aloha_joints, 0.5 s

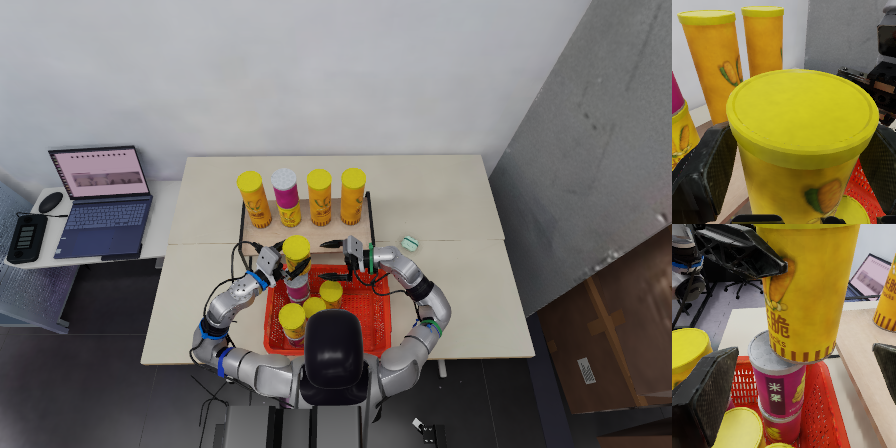R joints -67 -51 26 -9 71 40 42, 286 28 271, 6 98 -18, 100 -6 -1, 80. L joints -42 69 16 -30 -101 56 2, 297 91 313, 68 -72 -11, -73 -68 -2, 66. Camera -129 11 1174, 50 -2 -86, -3 -100 1
[-0.735, 1.209, 0.274, -0.520, -1.757, 0.975, 0.028, 0.81, -1.166, -0.896, 0.459, -0.166, 1.232, 0.692, 0.726, 0.97]

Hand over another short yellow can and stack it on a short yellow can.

[-0.759, 1.178, 0.276, -0.521, -1.758, 1.014, 0.041, 0.66, -1.186, -0.893, 0.460, -0.141, 1.223, 0.689, 0.744, 0.98]
